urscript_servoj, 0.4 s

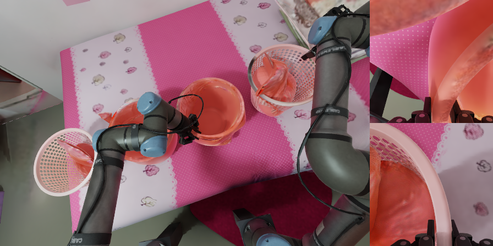R joints -115 -133 -40 -93 107 -50, 705 -635 298, 23 23 -95, 45 -89 -11, 19. L joints -99 -102 -92 -85 64 -61, 487 -80 244, -19 -40 -90, 82 -57 8, 25. Camera 286 -77 988, 34 5 -94, -21 -97 -12
servoj([-2.0061, -2.3197, -0.6898, -1.6189, 1.8743, -0.8789]) # right
rq_move(199) # right
servoj([-1.7305, -1.7856, -1.6009, -1.4877, 1.1173, -1.0689]) # left
rq_move(183) # left

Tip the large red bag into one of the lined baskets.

servoj([-1.9235, -2.3115, -0.5320, -1.6936, 1.7907, -0.8483]) # right
rq_move(255) # right
